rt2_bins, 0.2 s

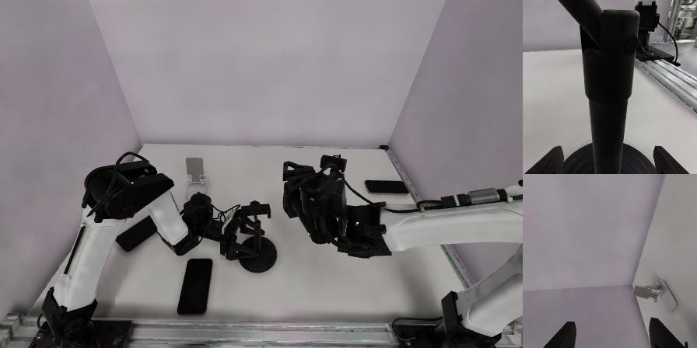R 274 -55 267, 95 27 -14, -13 -7 -99, 57. L 225 20 62, -24 -97 -10, -97 24 1, 70. Camera -175 8 661, 75 0 -66, 1 -100 1

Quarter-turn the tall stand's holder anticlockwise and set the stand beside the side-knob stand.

0 128 128 128 128 128 129 105 127 127 128 128 128 128 66
